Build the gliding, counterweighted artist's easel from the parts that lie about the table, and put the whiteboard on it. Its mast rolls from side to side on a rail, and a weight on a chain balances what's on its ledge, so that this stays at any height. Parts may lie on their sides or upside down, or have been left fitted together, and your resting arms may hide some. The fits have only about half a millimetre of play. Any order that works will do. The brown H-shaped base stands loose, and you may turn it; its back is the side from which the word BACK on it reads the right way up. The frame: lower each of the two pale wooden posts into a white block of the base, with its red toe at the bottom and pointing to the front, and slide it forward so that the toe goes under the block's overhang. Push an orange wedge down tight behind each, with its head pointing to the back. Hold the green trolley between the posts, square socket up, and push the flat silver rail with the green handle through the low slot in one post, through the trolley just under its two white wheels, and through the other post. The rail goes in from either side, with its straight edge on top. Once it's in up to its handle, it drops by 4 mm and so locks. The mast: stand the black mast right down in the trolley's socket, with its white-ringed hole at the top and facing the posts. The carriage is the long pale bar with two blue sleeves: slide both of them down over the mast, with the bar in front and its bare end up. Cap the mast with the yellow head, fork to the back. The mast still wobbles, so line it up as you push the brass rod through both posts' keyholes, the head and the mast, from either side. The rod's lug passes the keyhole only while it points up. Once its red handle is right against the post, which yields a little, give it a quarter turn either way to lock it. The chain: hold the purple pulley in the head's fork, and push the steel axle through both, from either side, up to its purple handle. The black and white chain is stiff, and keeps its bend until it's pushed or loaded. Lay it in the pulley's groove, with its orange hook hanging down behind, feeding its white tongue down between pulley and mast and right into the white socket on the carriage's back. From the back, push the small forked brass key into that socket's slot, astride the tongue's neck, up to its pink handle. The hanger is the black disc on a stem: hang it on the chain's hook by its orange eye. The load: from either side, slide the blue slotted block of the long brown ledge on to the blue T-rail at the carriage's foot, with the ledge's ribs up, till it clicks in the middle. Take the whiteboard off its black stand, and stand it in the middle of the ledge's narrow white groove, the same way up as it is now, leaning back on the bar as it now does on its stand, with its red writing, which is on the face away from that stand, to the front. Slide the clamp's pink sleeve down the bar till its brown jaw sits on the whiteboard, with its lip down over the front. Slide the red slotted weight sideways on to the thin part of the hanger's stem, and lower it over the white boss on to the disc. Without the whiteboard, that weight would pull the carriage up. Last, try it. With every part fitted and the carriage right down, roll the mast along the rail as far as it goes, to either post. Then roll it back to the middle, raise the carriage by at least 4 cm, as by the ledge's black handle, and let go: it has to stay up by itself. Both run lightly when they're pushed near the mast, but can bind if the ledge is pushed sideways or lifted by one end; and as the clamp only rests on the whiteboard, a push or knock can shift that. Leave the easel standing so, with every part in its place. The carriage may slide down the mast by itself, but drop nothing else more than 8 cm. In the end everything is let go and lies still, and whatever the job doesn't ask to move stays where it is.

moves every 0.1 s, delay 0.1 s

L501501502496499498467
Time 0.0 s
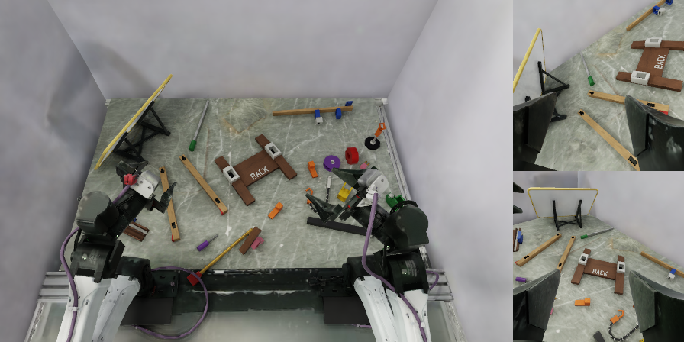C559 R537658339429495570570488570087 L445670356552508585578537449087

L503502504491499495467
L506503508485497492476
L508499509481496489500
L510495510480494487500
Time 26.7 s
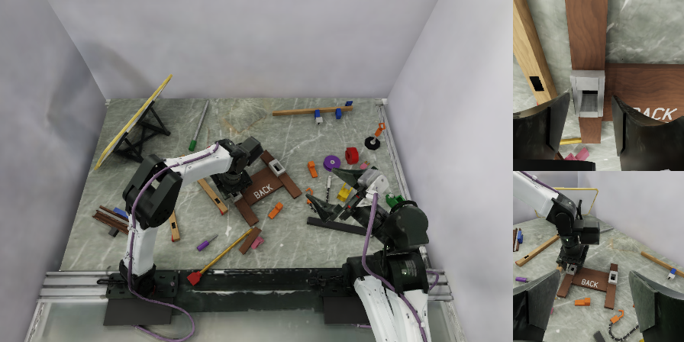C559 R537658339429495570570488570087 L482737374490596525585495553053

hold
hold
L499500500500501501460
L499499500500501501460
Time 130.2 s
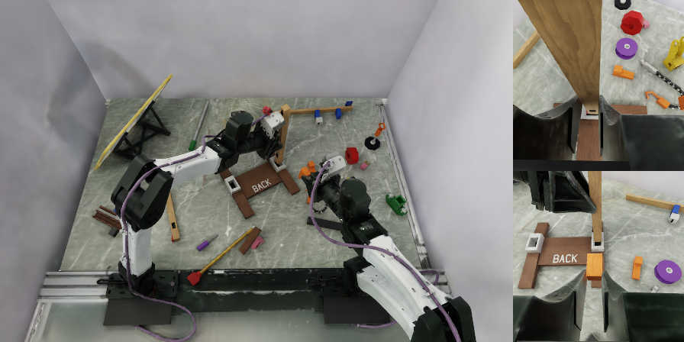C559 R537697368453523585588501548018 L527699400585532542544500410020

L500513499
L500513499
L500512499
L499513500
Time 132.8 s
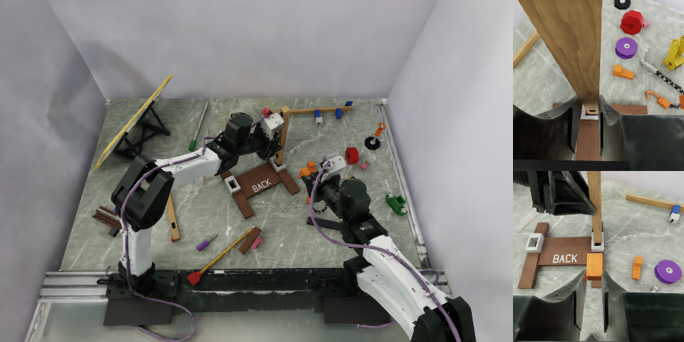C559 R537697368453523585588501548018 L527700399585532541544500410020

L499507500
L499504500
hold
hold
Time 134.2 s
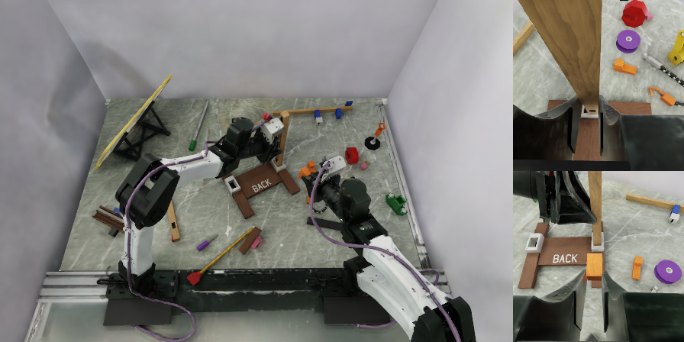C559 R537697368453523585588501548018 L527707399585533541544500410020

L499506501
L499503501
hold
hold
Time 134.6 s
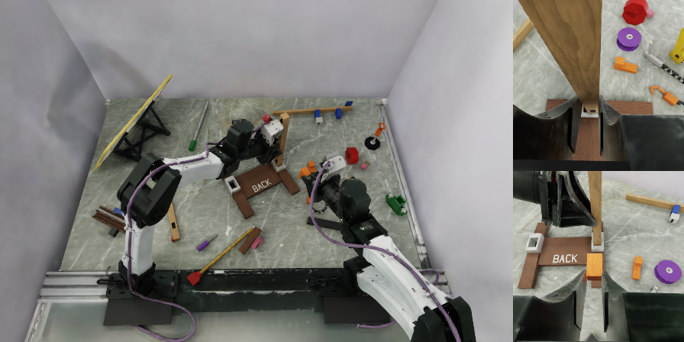C559 R537697368453523585588501548018 L527708399585533541544500410020

hold
L498501502
L498501504
L496501506500499500490
L496502507
L496501508
L495500509500499500490
L494500510
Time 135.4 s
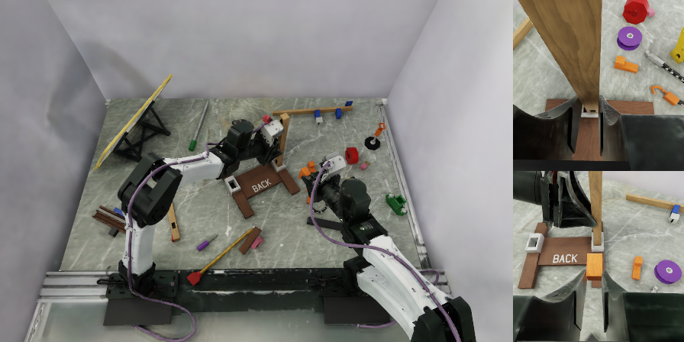C559 R537697368453523585588501548018 L527709400585533541544499410020

L494501511500498501490
L495501510
L496501508
L496501508
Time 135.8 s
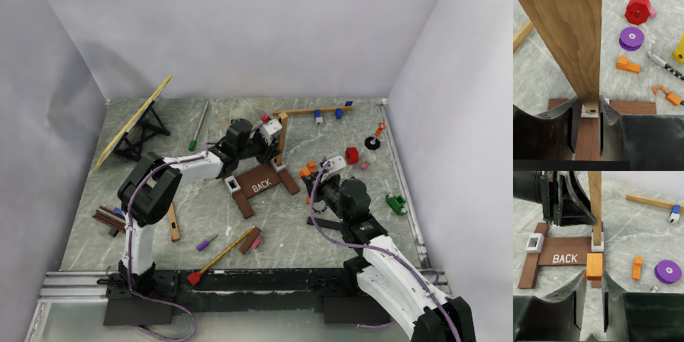C559 R537697368453523585588501548018 L526709401585533541544499410020

L496501508
L496501508
L496501508
L496501507
L497501505
L497501505
L497501505
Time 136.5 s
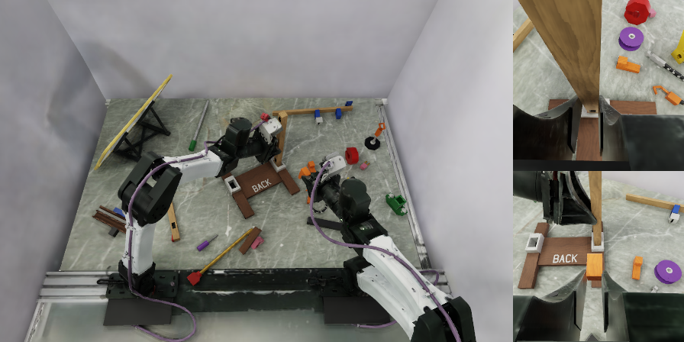C559 R537697368453523585588501548018 L526709401585533540543498410020

L497501505
L497501505
L497501504
L497501504
L497501504
L497501504
L497501504
L498501504
L498501502
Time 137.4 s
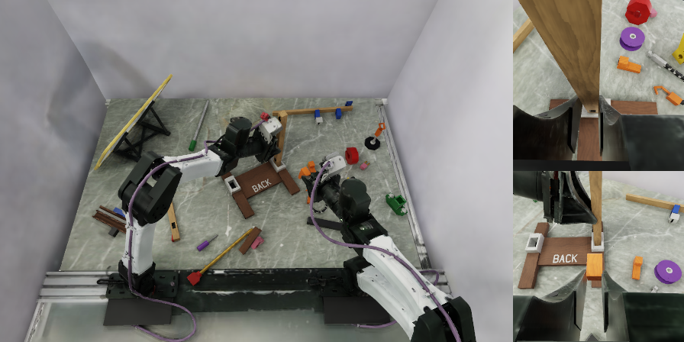C559 R537697368453523585588501548018 L526709402585533540543498410020

L498501502
L498501502
L498501502
L498501502
L498501502
L498501502
R495499511 L498501502
R490498522 L498501502
R484497535502499500490 L498501502
R479494542504499501490 L498501502
R479484541508499502490 L498501502
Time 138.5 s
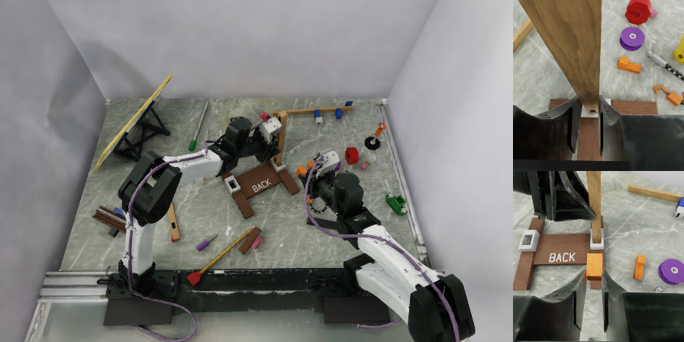C559 R534704375453532583588503548018 L526709402585533540543498410020

R478482541510499503490 L498501502
R478483543512499504490 L498501502
R479491543511499503490 L498501502
R485490530509500503490 L499501502
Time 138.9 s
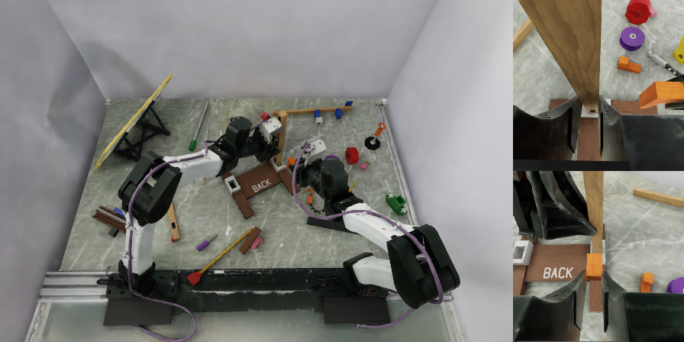C559 R527709387452531582587503550018 L526709402585533540543498410020

R488490523510500503490 L499501502
R489488519510500503490 L499501502
R489495519509500503490 L499501502
R491500517507500502490 L499501502
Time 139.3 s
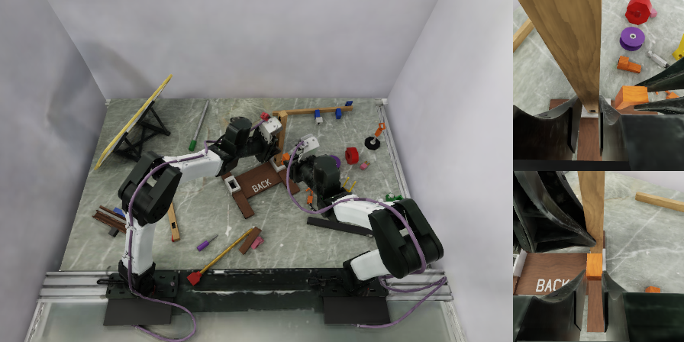C559 R525712391451529583586502550018 L526709402585533540543498410020

R493495515507500502490 L499501502
R494491512507500502490 L499501502
R495490509507500502490 L499501502
R496492508507500502490 L499501502
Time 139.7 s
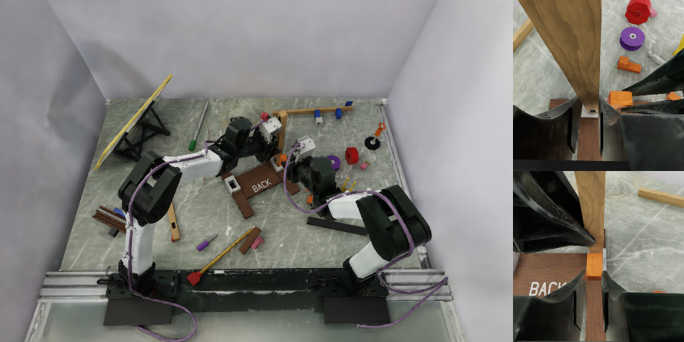C559 R524715392451528583586502550018 L526709402585533540543498410020

R496495507506500502490 L498501502
R497498505505500501490 L499501502
R498500503504500501490 L499500502
R498498502504500501490 L499501502
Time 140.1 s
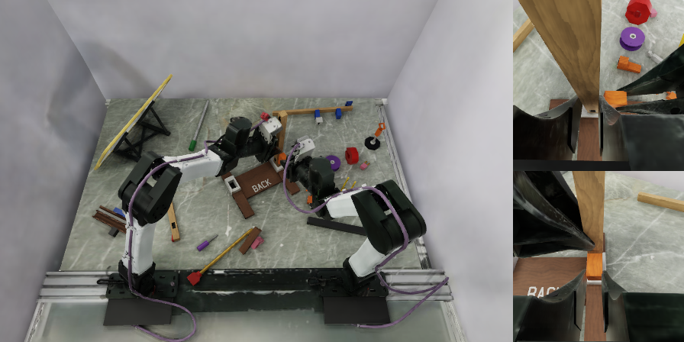C559 R523715394451525583586502550018 L526709402585533540543498410020

R498498501 L499501502
R499498500 L499501502
L498501502
L499501502
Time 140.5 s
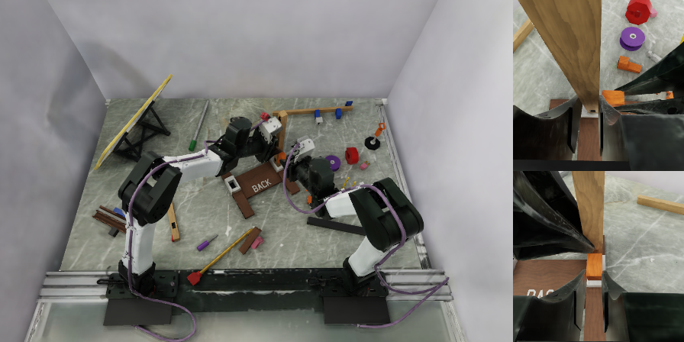C559 R523715394451524584586501550018 L526709402585533541543498410020

L499501502
L499501502
L499500502
L499500502
L499501502
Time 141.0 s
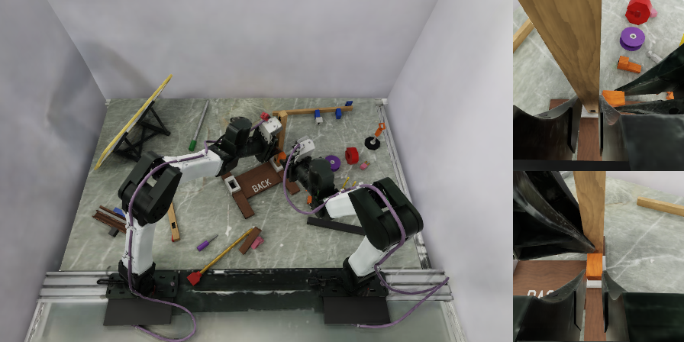C559 R523715394451522584586501550018 L526709402585533541544498410020

L499501502
L499501502
L499501502
R500502500 L499501502
R500504500499501499490 L499501502
R500506500 L498501502
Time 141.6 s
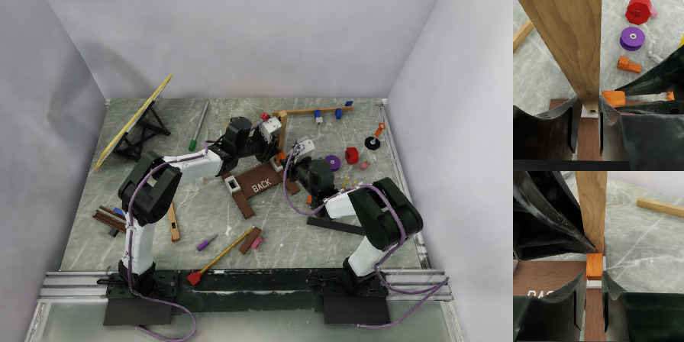C559 R523715394451522584586501550018 L526709402585533541544498410020

R500507500 L499501502
R500509500
R500509500
R500506500
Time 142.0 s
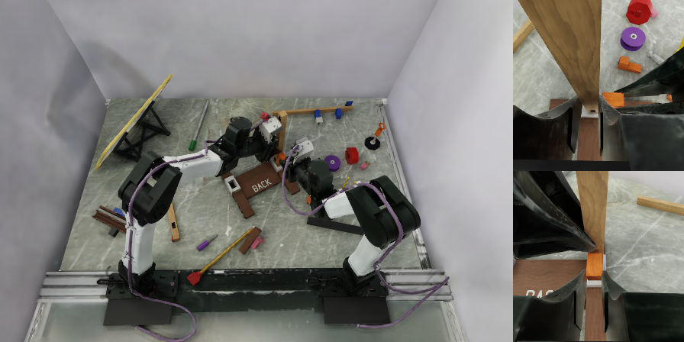C559 R523717394451523584587501550018 L526709402585533541544499410020

R501503500
hold
hold
hold
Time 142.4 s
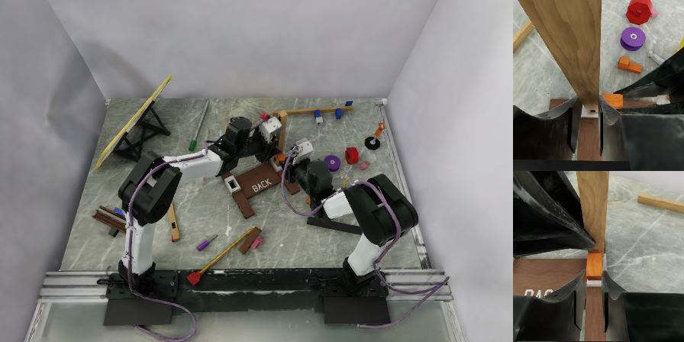C559 R523717394451522584587501550018 L526709402585533541544499410020

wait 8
R500502501
R499503501
R499505502
R499505504
R498504504
R498502504500500500490
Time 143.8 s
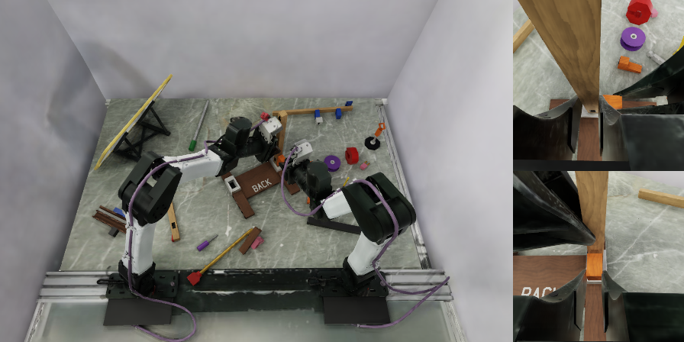C559 R523720394452525584587501550018 L526709402585533541544499410020

R498500504
R498500504500500500490
R498502504499500499490
R498503504
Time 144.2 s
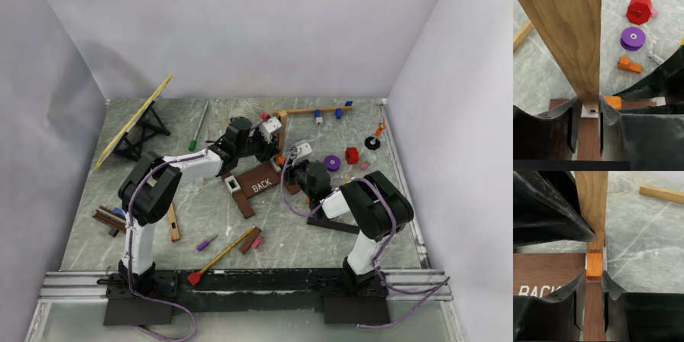C559 R523721394452525584587501550018 L526709402585533541544499410020

R498505504498500499490
R498508503497500499490
R499509502496500498490
R499510502496500498490
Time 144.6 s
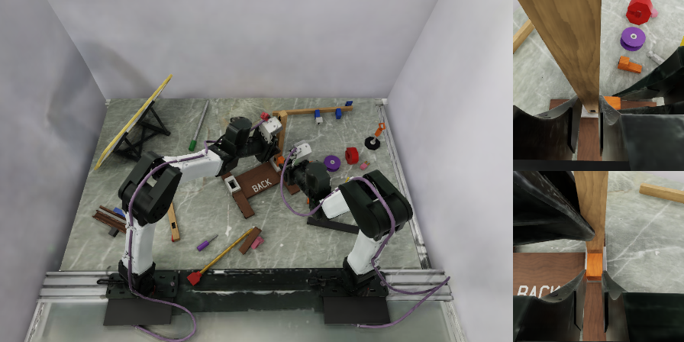C559 R523722395452526584587501550018 L526709402585533541544499410020

R499509501496500498490
R499509501496500498490
R499508501496500498490
R499508501496500498490
R499508501496500498490
R499508501496500498490
R499508501496500498490
R499508501497500499490
